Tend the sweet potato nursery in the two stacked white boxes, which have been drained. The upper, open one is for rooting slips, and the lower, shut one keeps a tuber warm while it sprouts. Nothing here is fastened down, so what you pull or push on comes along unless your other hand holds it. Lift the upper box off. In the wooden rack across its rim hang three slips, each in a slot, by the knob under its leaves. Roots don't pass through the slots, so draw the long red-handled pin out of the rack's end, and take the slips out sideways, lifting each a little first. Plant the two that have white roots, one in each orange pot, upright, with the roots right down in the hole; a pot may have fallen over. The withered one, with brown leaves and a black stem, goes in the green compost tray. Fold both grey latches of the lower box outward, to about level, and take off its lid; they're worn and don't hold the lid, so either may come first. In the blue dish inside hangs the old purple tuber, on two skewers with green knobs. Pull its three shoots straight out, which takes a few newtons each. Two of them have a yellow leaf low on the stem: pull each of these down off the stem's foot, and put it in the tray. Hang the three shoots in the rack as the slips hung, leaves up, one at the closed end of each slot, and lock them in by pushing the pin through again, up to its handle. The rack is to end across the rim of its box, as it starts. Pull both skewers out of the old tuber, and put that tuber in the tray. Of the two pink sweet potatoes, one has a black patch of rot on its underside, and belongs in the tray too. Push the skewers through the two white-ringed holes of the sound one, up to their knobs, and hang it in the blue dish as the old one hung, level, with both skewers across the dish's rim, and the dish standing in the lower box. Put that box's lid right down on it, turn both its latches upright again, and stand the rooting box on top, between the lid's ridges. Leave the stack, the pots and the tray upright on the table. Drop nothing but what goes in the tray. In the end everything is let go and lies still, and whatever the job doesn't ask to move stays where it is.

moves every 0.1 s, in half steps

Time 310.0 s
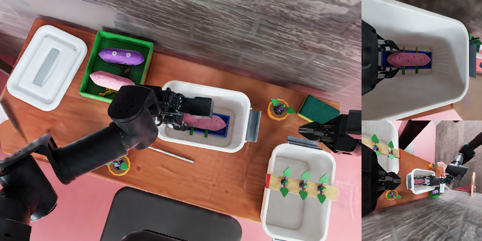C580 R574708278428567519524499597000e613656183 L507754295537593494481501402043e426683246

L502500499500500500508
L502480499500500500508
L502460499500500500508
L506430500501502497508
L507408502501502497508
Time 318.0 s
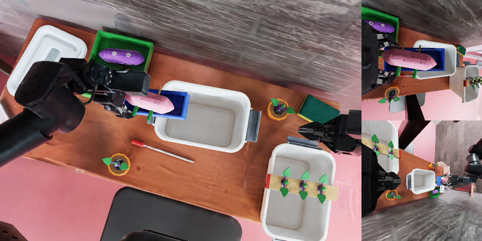C580 R574708279428567519524499597000e613656183 L474724301542590492481500402064e394668245

L584488484502502506490
L584488485503502503490
L584486484503504503490
L580490485502502506490
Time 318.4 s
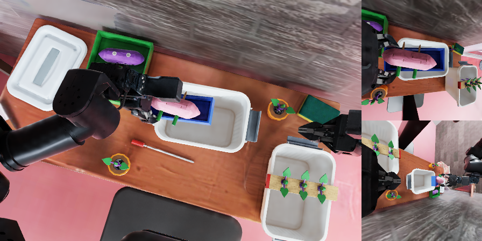C580 R574708279428567519524499597000e613656183 L489723298538592492481500402064e406672251

L580492485502502506490
L564506489503502507490
L550518492504502509490
L528538496502502512490
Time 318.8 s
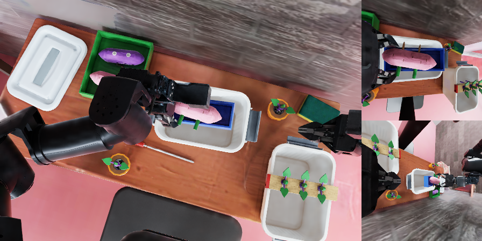C580 R574708279428567519524499597000e613656183 L501724295533594494481500402064e417674257

L516550498502502512490
L507560502502500512490
L506562500502502512490
L504562499505502513490
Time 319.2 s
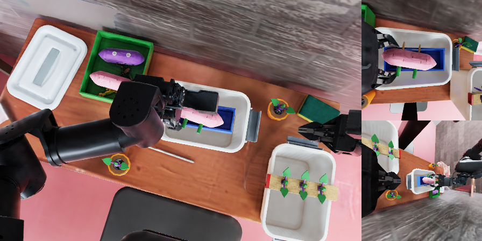C580 R574708279428567519524499597000e613656183 L503735295525597494480500402064e423676257

L502562499505500513490
L504538499501500508490
L502512499
hold
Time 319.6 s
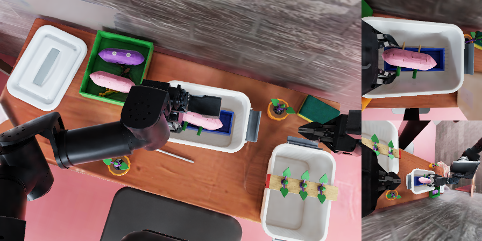C580 R574708279428567519524499597000e613656183 L503743295519598496481499402064e427678256

L503498501
L503500501
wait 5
L503520503503502501490
L503540503502502506490
L499554498501500508490
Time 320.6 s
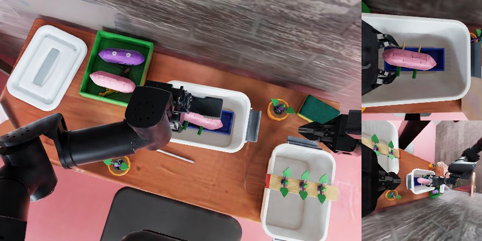C580 R574708279428567519524499597000e613656183 L504748296517598497480501402064e429678256

L501554497500500506490
L501548497500500506490
L500544496
L500534496
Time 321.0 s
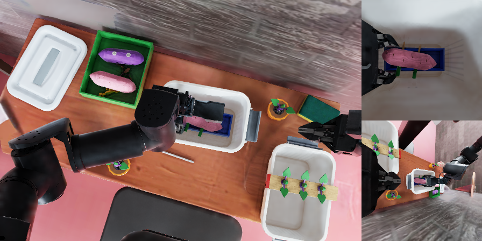C580 R574708279428567519524499597000e613656183 L504757296514599498479501402064e433680254

L498528494
L497516499
L499506498
hold
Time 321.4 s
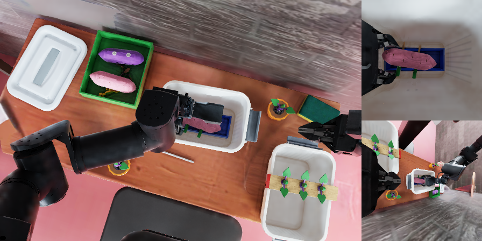C580 R574708279428567519524499597000e613656183 L504760296514599498479501402064e434681254

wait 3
L499504498
L499508498
L499506498
L499504498
L497504499
L497504499
L497504499
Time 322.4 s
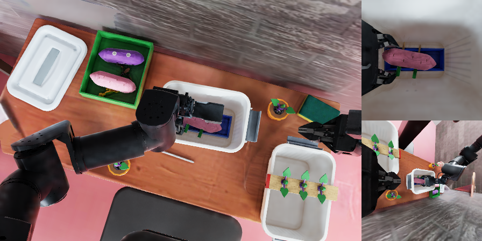C580 R574708279428567519524499597000e613656183 L504760296514599498480501402064e434681254

L497504499499502503514
L497504499499502503510
L497504497501500502508
hold
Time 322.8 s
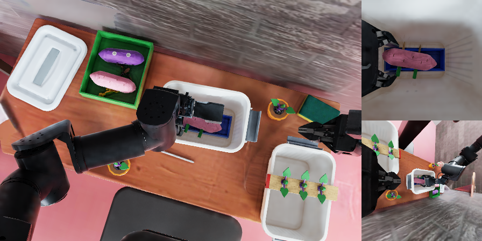C580 R574708279428567519524499597000e613656183 L504760296514599498479501402073e434680254

hold
L499502496
hold
L499488498
L497474499
L497466503
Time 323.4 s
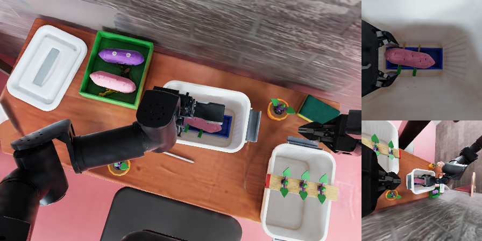C580 R574708279428567519524499597000e613656183 L504757295514599497479500402073e434680254

L496464506
L501478502500502500488
L503492501500500500488
L504500499500500500480
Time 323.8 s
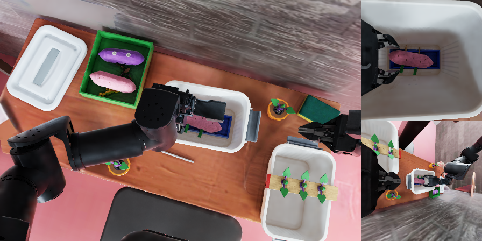C580 R574708279428567519524499597000e613656183 L505753296514599497479500402061e433679255

L506500498500500500486
L504502499500500500460
L500502500501500502460
L498502501501500502460
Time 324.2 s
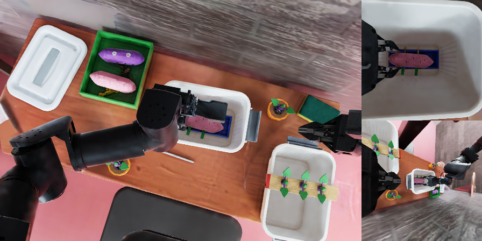C580 R574708279428567519524499597000e613656183 L505753296514599498479500402042e433679255

L498502501500500500460
L498502501500500500460
hold
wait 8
L500500500500496500490
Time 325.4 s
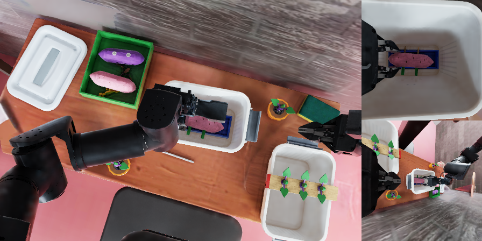C580 R574708279428567519524499597000e613656183 L505753296514599498480501402042e434679255

L504500499500492500490
L507498497500488500490
L507498497500488500490
L506500498500494500490
